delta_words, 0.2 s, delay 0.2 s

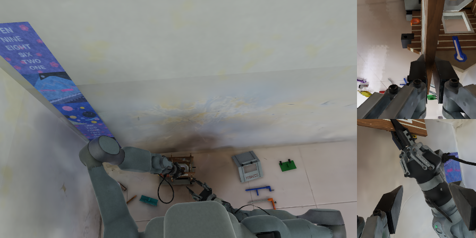R 58 1256 192, -69 37 62, -70 -14 -70, 55. L 23 1386 275, 49 87 1, -2 0 100, 8. Camera 1572, -1 91 41, 100 1 0

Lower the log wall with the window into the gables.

R right 0 open 1 L down 13 near 1 tipaway 0 close 8
